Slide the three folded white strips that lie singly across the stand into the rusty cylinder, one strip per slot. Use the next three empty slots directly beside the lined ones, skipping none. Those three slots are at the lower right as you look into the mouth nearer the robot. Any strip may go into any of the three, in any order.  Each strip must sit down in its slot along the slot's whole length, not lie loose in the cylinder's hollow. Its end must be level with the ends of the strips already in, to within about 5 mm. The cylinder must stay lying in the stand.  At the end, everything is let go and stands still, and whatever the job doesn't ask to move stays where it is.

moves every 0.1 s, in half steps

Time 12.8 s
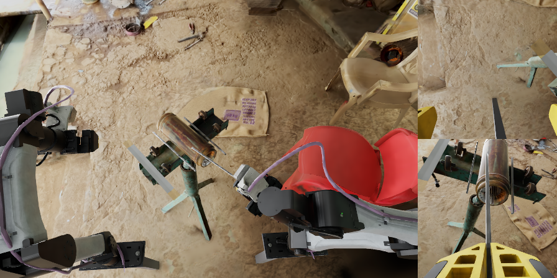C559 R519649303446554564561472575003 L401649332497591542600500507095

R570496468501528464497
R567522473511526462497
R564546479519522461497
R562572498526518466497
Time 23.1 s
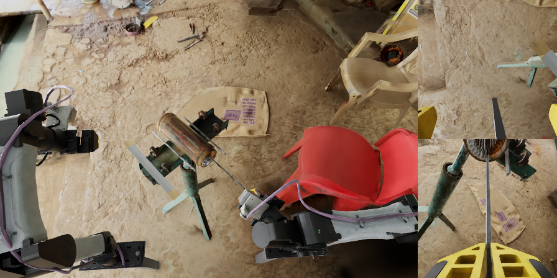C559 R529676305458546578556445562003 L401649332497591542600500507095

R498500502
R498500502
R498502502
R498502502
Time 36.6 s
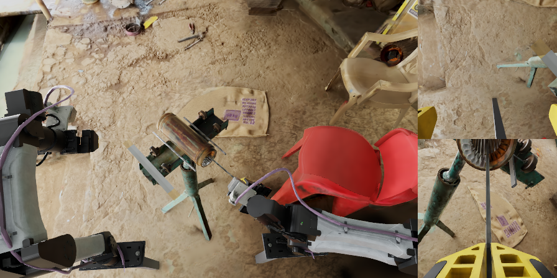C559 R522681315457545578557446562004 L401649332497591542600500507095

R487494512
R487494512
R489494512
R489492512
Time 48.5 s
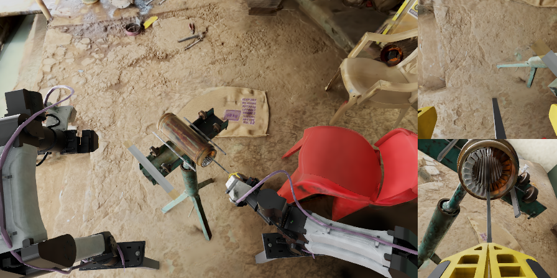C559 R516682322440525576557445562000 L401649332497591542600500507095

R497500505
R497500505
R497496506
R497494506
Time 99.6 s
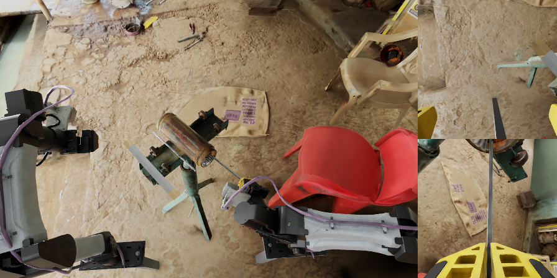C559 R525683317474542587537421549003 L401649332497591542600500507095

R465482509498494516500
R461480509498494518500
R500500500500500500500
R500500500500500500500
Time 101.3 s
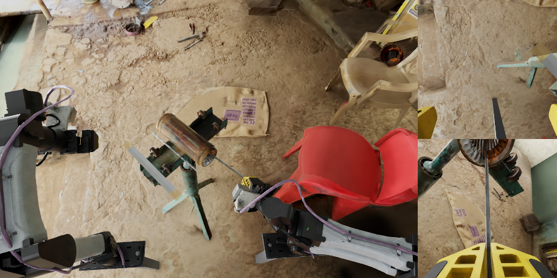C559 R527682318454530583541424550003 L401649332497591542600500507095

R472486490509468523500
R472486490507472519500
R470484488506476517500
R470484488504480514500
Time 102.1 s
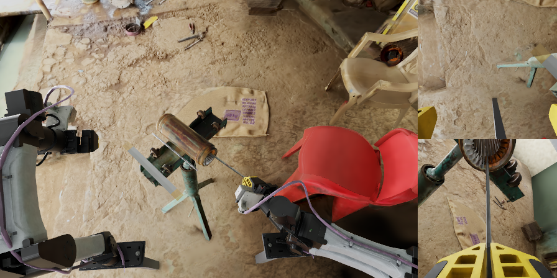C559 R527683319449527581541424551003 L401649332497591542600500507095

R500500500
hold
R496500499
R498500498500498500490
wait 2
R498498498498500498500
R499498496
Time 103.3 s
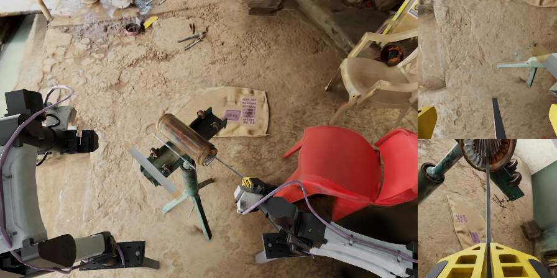C559 R527682318450528582540424550003 L401649332497591542600500507095

R504500497495506497498
R503500495495506497498
R503500495495506497498
R505500495495506497498
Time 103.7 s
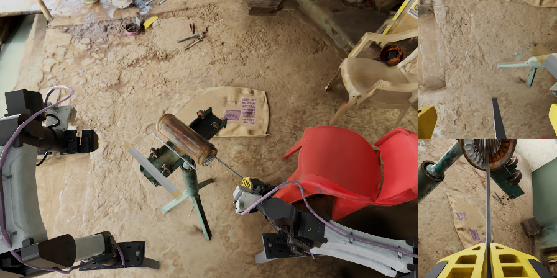C559 R527682318452529583540424550003 L401649332497591542600500507095

R503498495495504497498
R503498495496506499498
R503498495495506497498
R503498495495506497498
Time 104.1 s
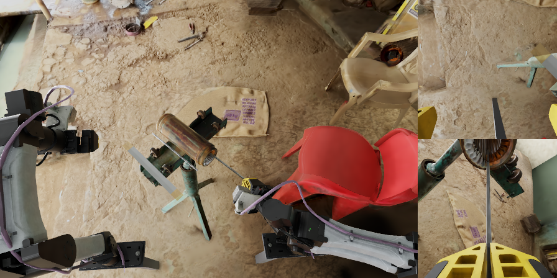C559 R527682317454531583540424551003 L401649332497591542600500507095

R503498495495506497498
R504500497
R504500499
R506502499
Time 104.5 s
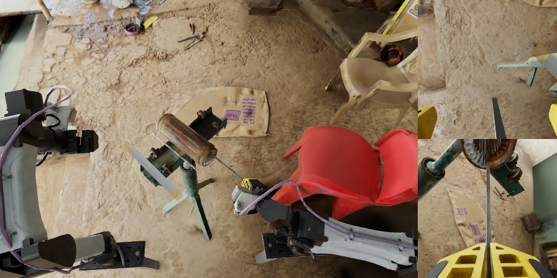C559 R527681316455532583540424551003 L401649332497591542600500507095

R506502499
R504502499
R504502499
R504502501
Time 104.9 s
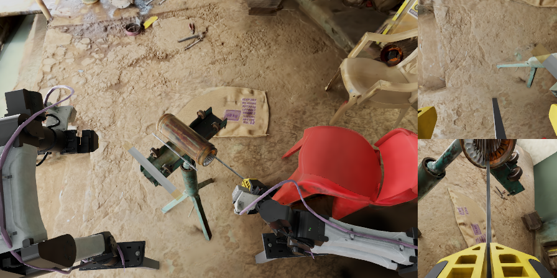C559 R527681316455533583541424551003 L401649332497591542600500507095

R504502501
R504502501
hold
R500500500500500500509
R500498500
R498496498498502500500
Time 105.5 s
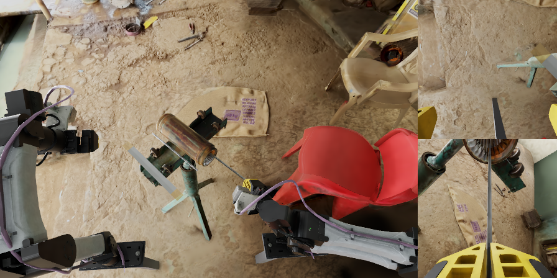C559 R528682316458535584539423551003 L401649332497591542600500507095

R492488499
R486482498497500506500
R483480496497498508500
R483478496497498510500
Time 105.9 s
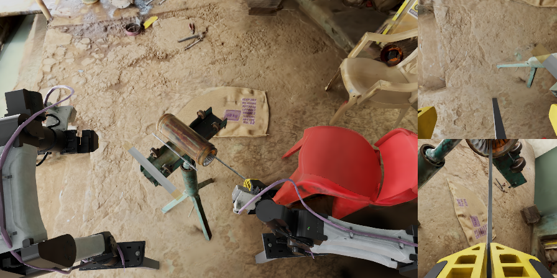C559 R529683316461537584538423552003 L401649332497591542600500507095

R481478495497496510500
R481478496498496512500
R481480496498496512500
R481480496500496512500
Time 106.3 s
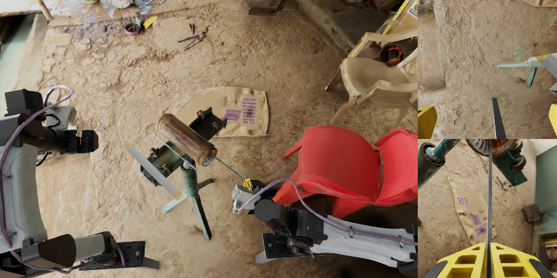C559 R529682316462538584538423552003 L401649332497591542600500507095

R481480496500494512500
R481480496500494512500
R481480496500494512500
R481482496500494512500
R483482496500494512500
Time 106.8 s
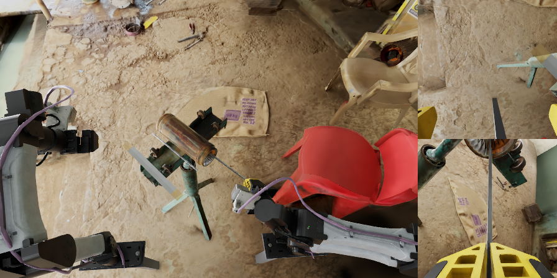C559 R528682316461538584538424553003 L401649332497591542600500507095

R486486498501496510500
R488484498501496510500
R488486498501496510500
R488486500501496510500
R488486500501498510500
R490488499501498508500
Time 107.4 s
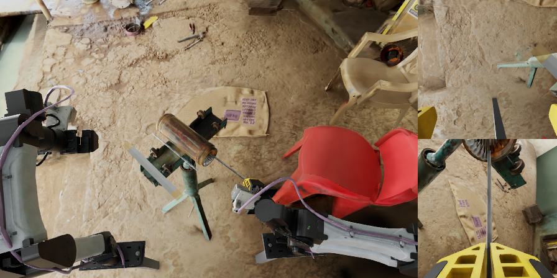C559 R528681316460538584539424553003 L401649332497591542600500507095

R492492499501498506500
R492492499501498506500
R494492499
R494492501
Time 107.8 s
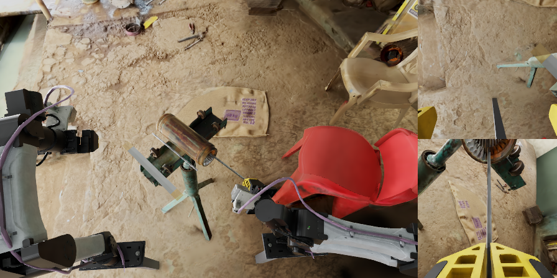C559 R527681316459537584539425553003 L401649332497591542600500507095

R494494501
R494494501
R496494501
R498496498500500502490
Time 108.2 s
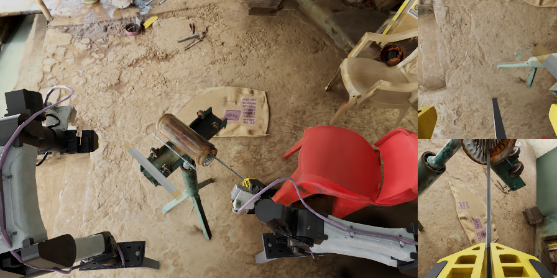C559 R527680316459537584540425553003 L401649332497591542600500507095

R500496498498502502497
R500496498
R501496496498504498498
R503496495
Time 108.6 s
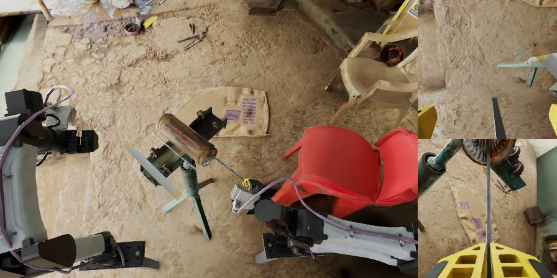C559 R527680316459537584540425553003 L401649332497591542600500507095

R506496497
R508498497498504498498
R508500499497506496498
R510500499497506494498
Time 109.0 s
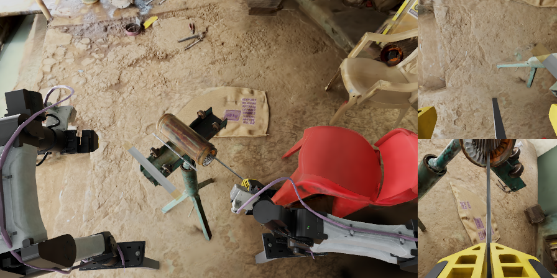C559 R526679315460538583541426553003 L401649332497591542600500507095

R512502498497508494498
R512504500499506494498
R512506500499506494498
R512506500501504494498
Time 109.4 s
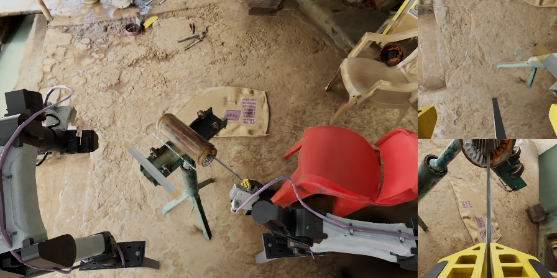C559 R526679315460538583542427554003 L401649332497591542600500507095

R512506500501504494498
R512506502501504492498
R512506502501504492498
R512506502501504492498
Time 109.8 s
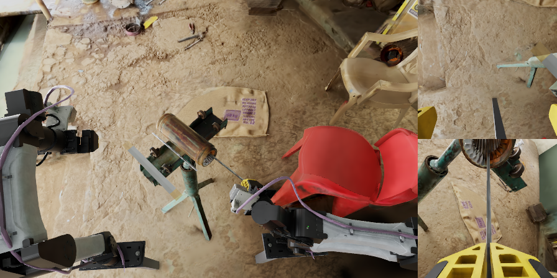C559 R526679315460539583542427554003 L401649332497591542600500507095

R514506502501504492498
R512508502501504492498
R515508504501504492498
R515510506501504492498
R517512506501504492498
R517514508501504492498
R517516508501504492498
R517518508501502490498
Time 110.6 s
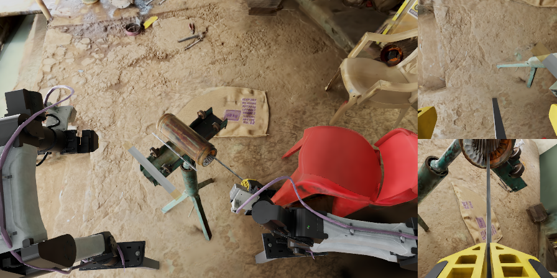C559 R526679315459539583542428555003 L401649332497591542600500507095

R517520508501504490498
R519522509503504490498
R519524509503504490498
R519526509503504490498
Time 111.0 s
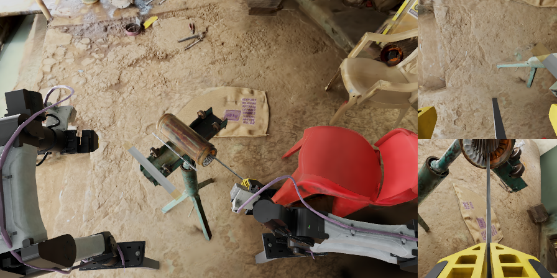C559 R526679315459539582542428555003 L401649332497591542600500507095

R519524509503504490498
R519524509502504488498
R519524507502506488498
R517524508502506488498
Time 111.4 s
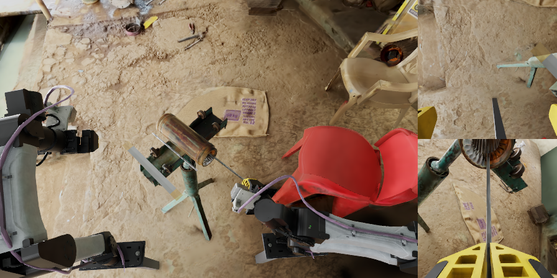C559 R526679315458539582542428555003 L401649332497591542600500507095

R517524508503506490498
R517520508503506490498
R517518508503506490498
R517516506501506490498
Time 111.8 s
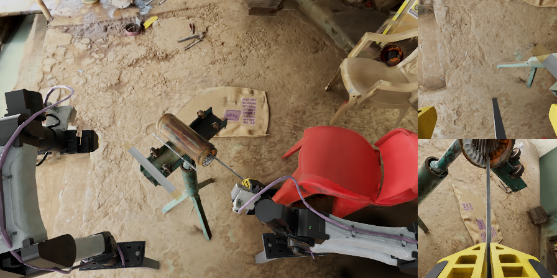C559 R527679315458538583542428555003 L401649332497591542600500507095

R515516506501506490498
R515516504499506490498
R513514504499506492498
R512514502499504492498
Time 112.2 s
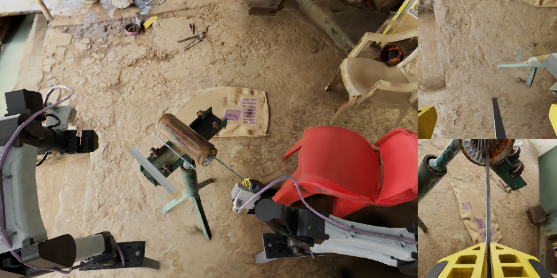C559 R527680316459538583542427554003 L401649332497591542600500507095

R510512503499504492498
R508508501499504494498
R508508501499502494498
R508508501
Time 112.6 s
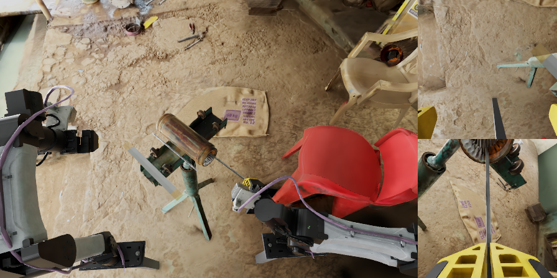C559 R528681316461539583542426554003 L401649332497591542600500507095

R506506499
R502504498
R495498497
R495498497
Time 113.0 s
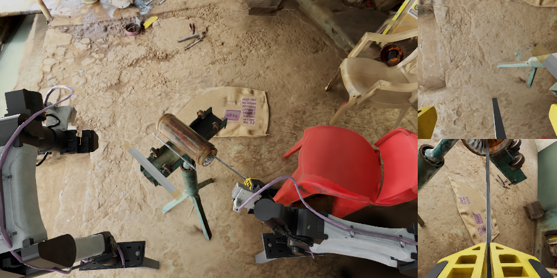C559 R529681316462539584541426553002 L401649332497591542600500507095

R495498497500498502514
R495498497500498502505
R492494497499496506500
R479480497500494514500
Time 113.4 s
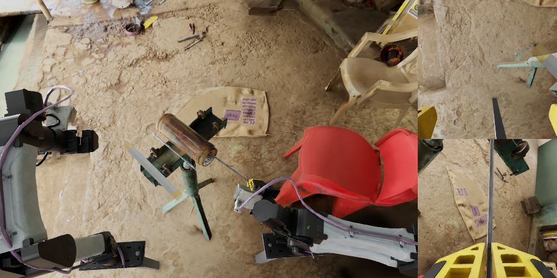C559 R532684316467542585537423552005 L401649332497591542600500507095

R475478497500494516500
R475478497500494516500
R477480497500494516500
R479480497500494514500
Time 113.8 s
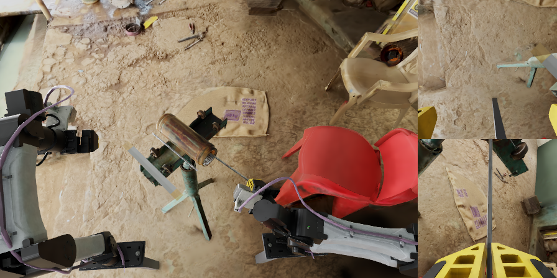C559 R531684317467541585538423552005 L401649332497591542600500507095

R479482497500494514500
R484484498500496512500
R486486498499496508500
R490490497501496506500
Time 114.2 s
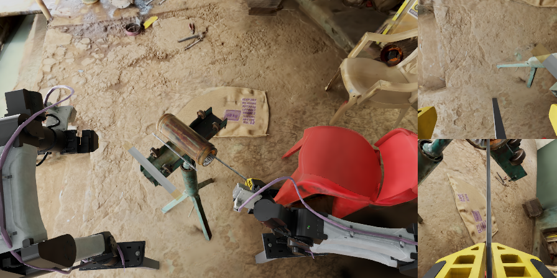C559 R530682316464540584540425553005 L401649332497591542600500507095

R494492499
hold
R504500501
R506502501
